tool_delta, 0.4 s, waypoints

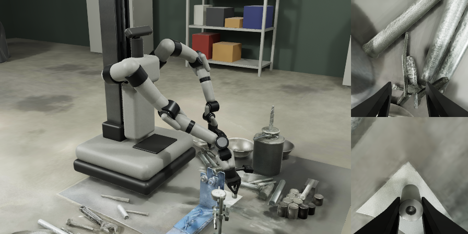R 282 903 1446, 25 97 5, 20 0 -98, 25. L 221 868 1884, 2 100 -2, -87 1 -50, 41. Base. Camera 947, 0 34 94, 100 0 0

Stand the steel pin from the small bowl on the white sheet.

R500500500500500500475 L500500506500500500499 B500500500
